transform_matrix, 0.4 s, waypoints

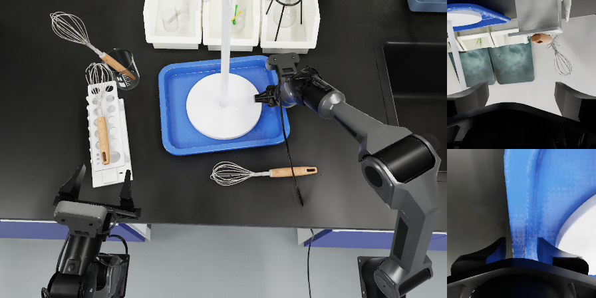R 457 -96 25, 43 6 -90, -14 99 0, 39. L 183 297 160, 99 -10 -4, 10 99 12, 86. Camera -39 55 807, 40 0 -92, 1 -100 1
right matrix: -0.891 -0.139 0.432 0.457 -0.126 0.990 0.060 -0.096 -0.436 -0.001 -0.900 0.025; gripper: 0.039
left matrix: -0.023 0.103 0.994 0.183 0.124 0.987 -0.099 0.297 -0.992 0.121 -0.035 0.160; gripper: 0.086

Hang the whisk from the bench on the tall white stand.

right matrix: -0.925 0.047 0.377 0.408 0.083 0.993 0.080 -0.103 -0.370 0.105 -0.923 0.085
left matrix: -0.023 0.103 0.994 0.183 0.123 0.987 -0.099 0.297 -0.992 0.120 -0.035 0.160
